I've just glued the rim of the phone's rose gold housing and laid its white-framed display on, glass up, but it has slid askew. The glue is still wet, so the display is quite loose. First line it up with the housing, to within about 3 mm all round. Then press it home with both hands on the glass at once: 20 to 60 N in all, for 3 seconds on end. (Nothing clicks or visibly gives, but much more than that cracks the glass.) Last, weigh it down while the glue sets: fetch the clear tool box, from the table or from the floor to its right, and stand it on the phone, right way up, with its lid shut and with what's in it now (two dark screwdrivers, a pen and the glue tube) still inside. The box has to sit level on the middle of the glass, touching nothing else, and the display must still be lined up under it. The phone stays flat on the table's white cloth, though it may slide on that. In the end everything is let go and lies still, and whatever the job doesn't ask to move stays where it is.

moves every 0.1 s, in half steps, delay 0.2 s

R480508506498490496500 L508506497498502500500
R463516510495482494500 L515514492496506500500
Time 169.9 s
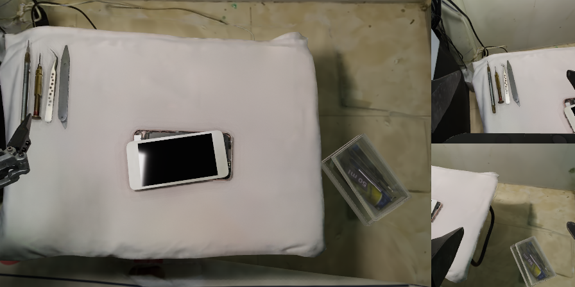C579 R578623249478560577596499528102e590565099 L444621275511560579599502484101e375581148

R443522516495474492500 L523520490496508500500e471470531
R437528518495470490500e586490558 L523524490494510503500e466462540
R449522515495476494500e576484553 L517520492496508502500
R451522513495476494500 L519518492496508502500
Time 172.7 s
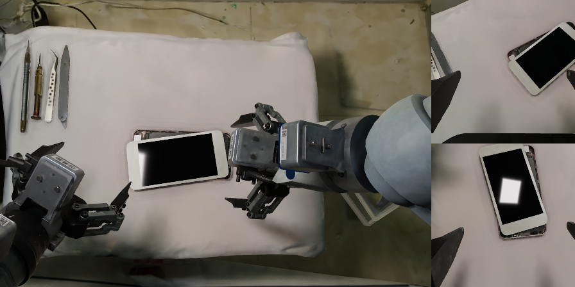C579 R505656264452588504501496600102e613583200 L472646261534575556585501448101e369575174

R479510510498492496500 L508508497498504502500e495486531
R479512510498488496500 L506508497
R475508509498488496500 L508510497498502500500
R483508510498492496500 L508510497496502500500
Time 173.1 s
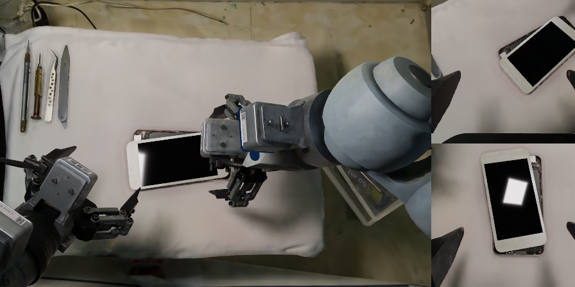C579 R500658266455589498493498600102e607585209 L474648260535576554584501445101e369575178

R485506508498494498500 L506506499e498490522
R488506505500494498500 L506504499500504500500e494486525
R488506505500494498500 L502504500
R486504503500494498500 L502506500
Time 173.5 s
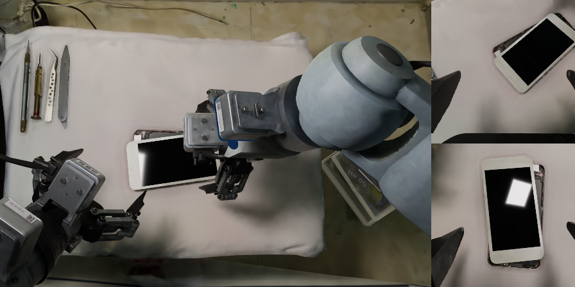C579 R497660267457590495488499599102e603585215 L476649259536577552583500444101e369575180

R488504505500494498500 L504504500498502500500
R490504505 L504504500e498490520
R496502504 Le498490518
hold
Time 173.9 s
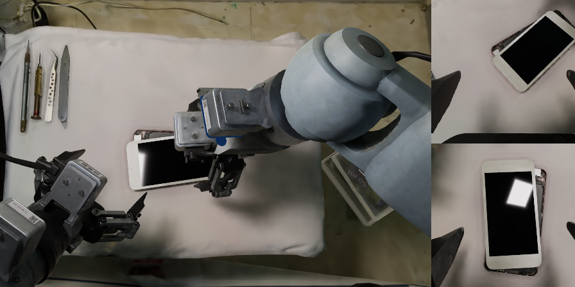C579 R495661268458591493484500599102e600585217 L476650259537578551582499443101e369574182

hold
hold
R492516499500498500492
R487532495498498500492
R485540493498500500493
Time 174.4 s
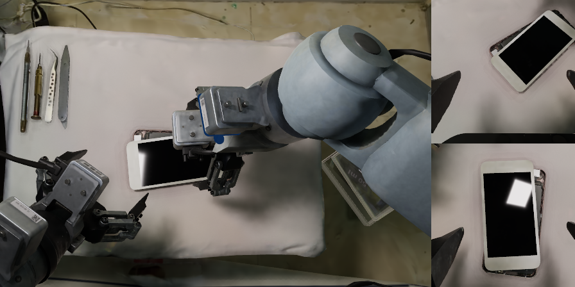C579 R495662268458591493483499599100e599586218 L476650259536578551582500442101e369573183

R489540493
R489534493
R491526493
R493518495
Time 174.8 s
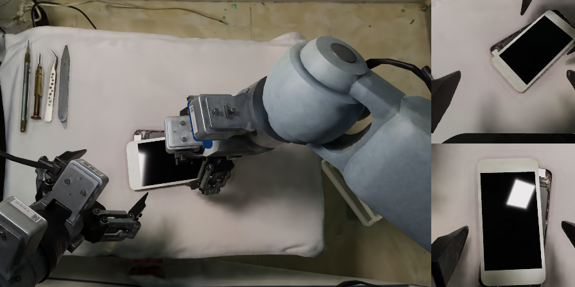C579 R492669267458590493483500599094e597588217 L476650259536578551582500443101e369573183

R496516496
R498516498
R500516498
R498516498
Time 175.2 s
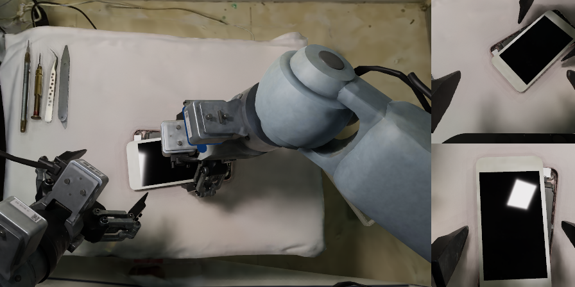C579 R491672267458590493483500599094e595589217 L476650259536578551582500443101e369573183

R498516496e489514491
R498514496e491516491
R498508496
hold
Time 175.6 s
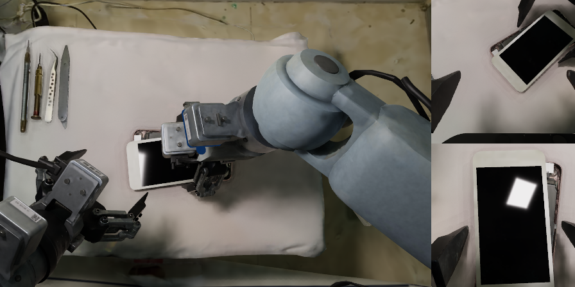C579 R491674267458591493483500599094e594591216 L476650259536578551582500443101e369573183

hold
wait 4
R500500498500500500495
R500500498500500500495
R500500500500500500492
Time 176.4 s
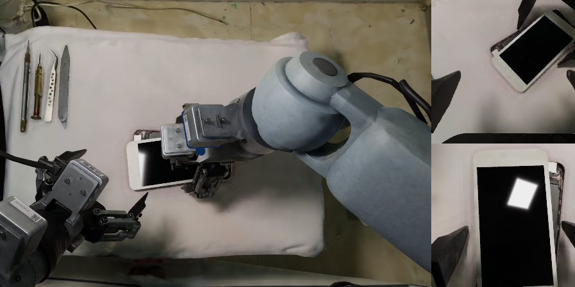C579 R491675266458591493483500599093e594592216 L476650259536578551582500443101e369573183

R500500500500500500492
R500500500500500500492
R500500500500500500492
R500500500500500500492
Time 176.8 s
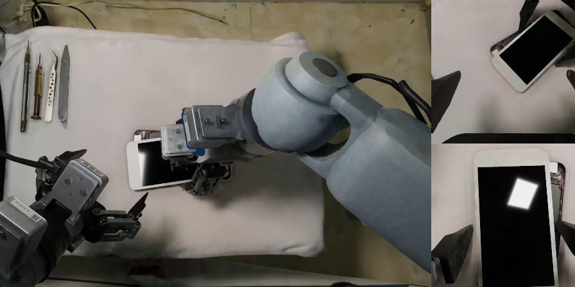C579 R491675266458590493483500599083e594592216 L476650259536578551582500443101e369573183

R500500500500500500492
R500500500500500500492
R500500500500500500495
R500500500500500500495
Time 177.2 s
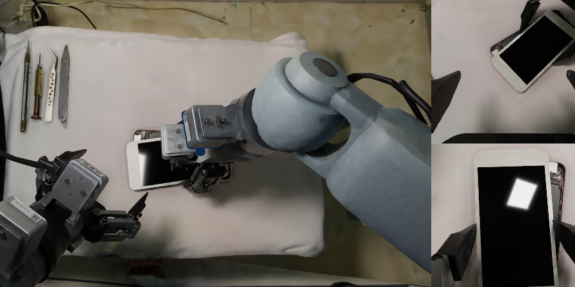C579 R491675266458590493483500599078e594592216 L476650259536578551582500443101e369573183

R500500500500500500506
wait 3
R500498500
R500496500
R504496504500508500500
R507498509500518500500
R507500507500516500500
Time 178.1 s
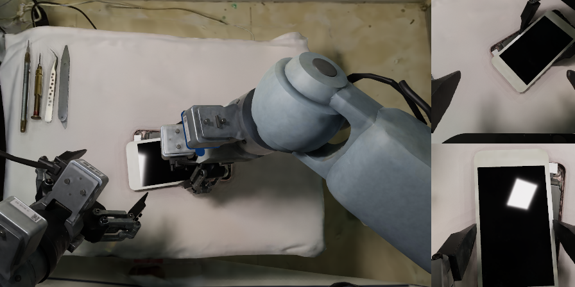C579 R491674267458590493485500599078e594592215 L476650259536578551582500443101e369573183

R507500505500514500500
R509498509500518500500
R509500505500514500500
R504500502500506500500
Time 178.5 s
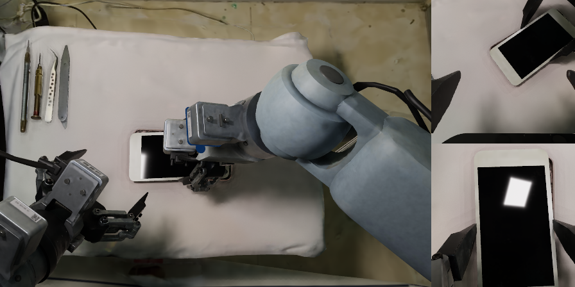C579 R492674269458591499498500600078e595593212 L476650259536578551582500443101e369573183

R502502500e495510490
Re495510490
R496500498
hold
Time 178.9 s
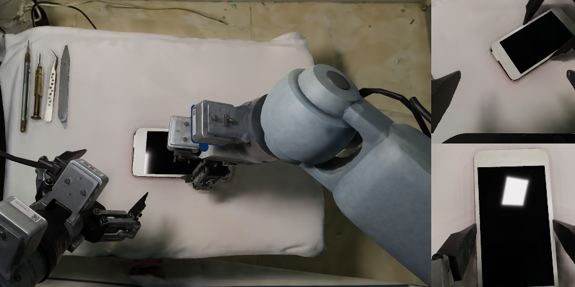C579 R493675269458591500500500600078e595594210 L476650259536578551582500443101e369573183

hold
hold
hold
R500500500500500500514 L505506506498500502460
R500500500500500500512 L509514511494500505460
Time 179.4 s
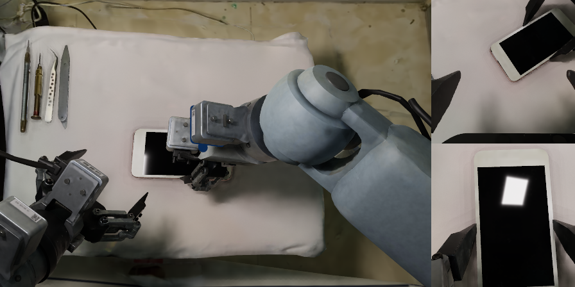C579 R493675269458591500500500600078e595595210 L476650259536578551582500443101e369573184

R500500500500500500509 L514516515492500505460
L512516517494500505460e516508541
R500492500 L510516517496500504460e513500545
R500484500 L512518515494500505460
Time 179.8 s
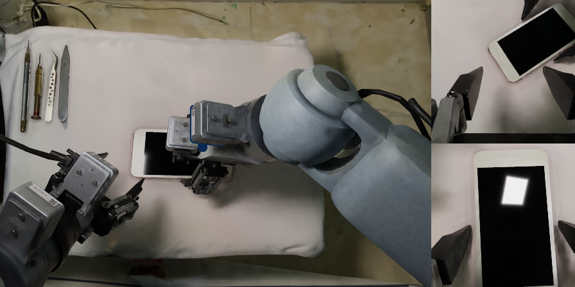C579 R493675269458591500500500600089e595595210 L478653261534581548582499443049e372576188

R510480501 L509512511494500505466
R518482502 L505508510498500502480
R520488502e509500489 L503504508498500502494e501482532
R514488503e503504490 L504504504e500476538
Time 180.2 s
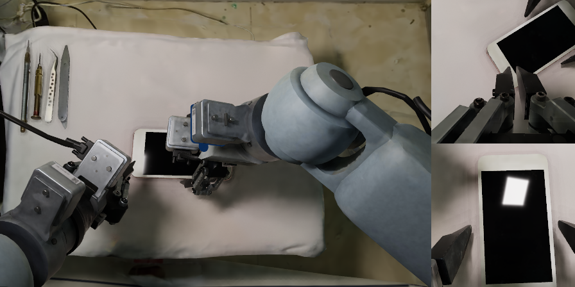C579 R494672269458591500500500600089e596594210 L480656263531584545582500443000e374577194

R512492499 L503500506
R512492499 L502504502
R514494499 L504504504
R512494499 L504504504498500500500e503484528
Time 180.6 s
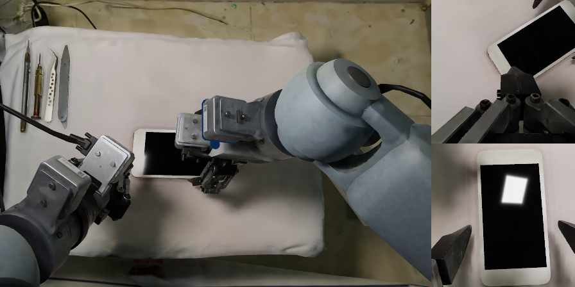C579 R496670269458591500500500600089e597594208 L480656264531584545582500443000e374574199

R508496499 L502502502e501476532
R504498500 L500498504
hold
hold
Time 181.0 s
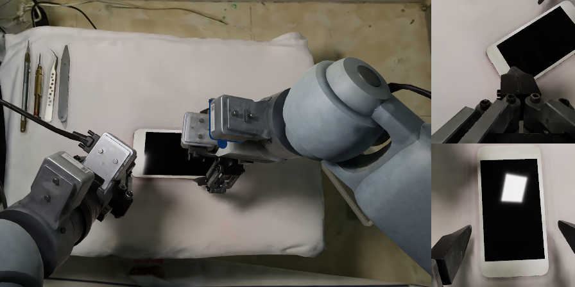C579 R498669269458591500500500600089e598594208 L481657265531585544582500443000e375572202

hold
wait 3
R508500499500500500460 L507514507496500502500
R516502498500500500460 L514528515494500505500
R520502498500502500460 L516534523494500505500
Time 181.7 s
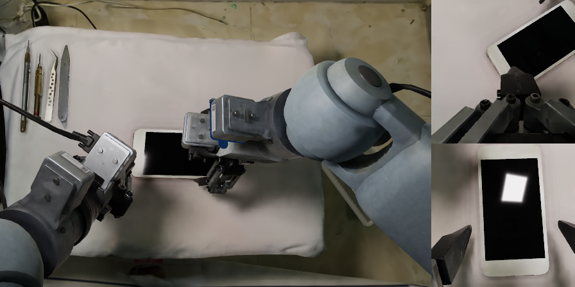C579 R498669269458591500500500600079e599593208 L481658265530585543582499443000e376573204

R520504496498502500460 L514534523492500505500e529498551
R518504498500500500460 L514534523493500507500e530490557
R520504500500500500465 L511532529495502507500
R512510499500500500480 L506530516
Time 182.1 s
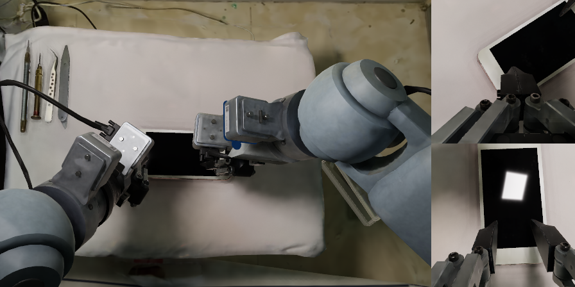C579 R502669269458591500501500600020e601593206 L485664269527588538582499443000e381575210

R504518500500500500495e491514487 L497526506
R506520497e490516485 L495520494e502482520
R508516495 L495516486e500476520
R510512499 L493512489
